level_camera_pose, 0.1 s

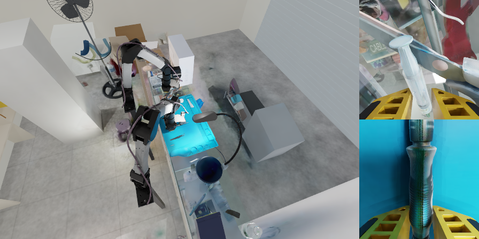R -65 914 543, -2 100 2, 31 3 -95, 20. L -106 916 887, -8 99 14, -4 14 -99, 19. Camera 930, 0 84 55, 100 0 0
R484729386498600502531503405020 L474729472492599514496514401019

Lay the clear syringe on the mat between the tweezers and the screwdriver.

R484728386500600499531499405000 L474729472492598515503516401011
